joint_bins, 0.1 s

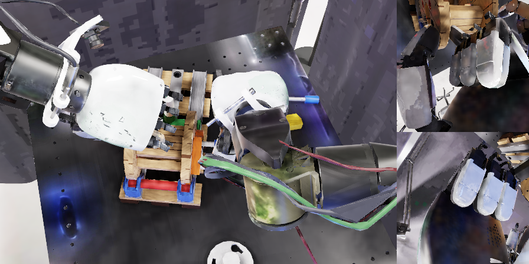R joints -12 -84 55 111 80 -145, 457 -51 106, 17 46 -87, -92 38 2, 12, tips 33 89 69, 33 50 74, 25 75 6, 39 75 -6, 52 74 -22. L joints 7 -91 122 119 -93 12, 503 71 131, 3 0 -100, -36 -93 -1, 12, tips 23 -86 66, 22 -47 69, 23 -72 9, 39 -70 -3, 56 -67 -12. Camera 171 74 698, 47 -14 -87, -29 -96 0

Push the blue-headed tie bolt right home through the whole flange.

128 128 128 128 128 128 0 128 128 128 128 128 128 128 128 128 128 128 128 128 128 128 128 128 128 128 128 128 0 128 128 128 128 128 128 128 128 128 128 128 128 128 128 128
